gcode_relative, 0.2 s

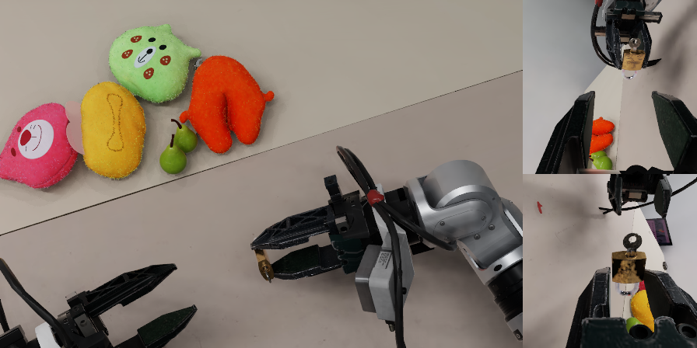R 288 -46 98, 19 93 -31, 52 17 84, 24. L 282 41 111, 16 -99 1, -58 -10 -81, 39. Camera 76 47 682, 44 -18 -88, -38 -93 0

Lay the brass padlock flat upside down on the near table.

T1 G91 G1 X3.1 Y-13.9 Z-2.3 A-7.6 B1.5 C-1.4 S0.0
T2 G91 G1 X6.7 Y6.2 Z0.2 A-0.6 B5.1 C5.6 S39.7
